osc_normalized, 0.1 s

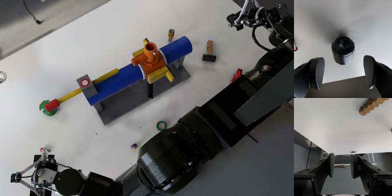R 313 -470 156, 76 -11 -64, 15 99 1, 35. L 223 512 60, 25 45 -86, -86 50 1, 64. Camera -6 206 852, 30 -21 -93, -58 -82 0

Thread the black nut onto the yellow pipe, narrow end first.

[0.000, 0.000, 0.000, 0.000, 0.000, 0.000, 0.17, -0.002, -0.001, -0.002, 0.003, 0.000, -0.005, -0.54]
